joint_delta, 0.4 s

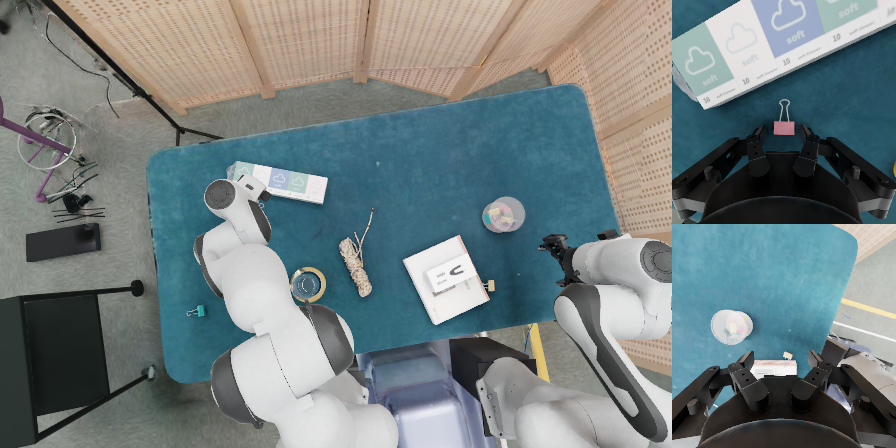R joints 0 -33 -10 -162 -7 129 20, 334 -303 212, 0 0 -100, -93 -36 0, 85. L joints 14 30 8 -121 -8 150 21, 530 472 18, 0 0 -100, -61 -79 0, 55. Camera 351 231 1181, 12 -1 -99, -6 -100 0

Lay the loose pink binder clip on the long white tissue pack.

R500500500500500500500499 L498499499500501500501460
